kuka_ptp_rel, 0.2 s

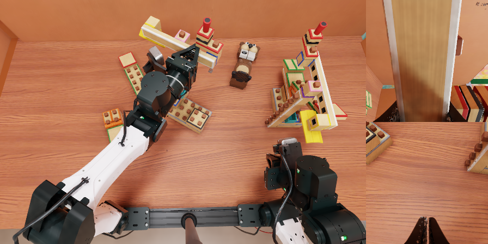R joints 11 24 39 -63 1 1, 163 -222 185, 67 10 -73, 15 -99 0, 0. L joints -31 88 58 32 2 -91, 424 -7 333, 84 -53 4, -2 4 100, 31. Camera 60 34 796, 34 -1 -94, -3 -100 0

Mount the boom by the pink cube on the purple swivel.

L: PTP_REL {A1 -0.06, A2 0.30, A3 -0.48, A4 0.73, A5 -0.17, A6 0.01}
L: GRIP(0.0)
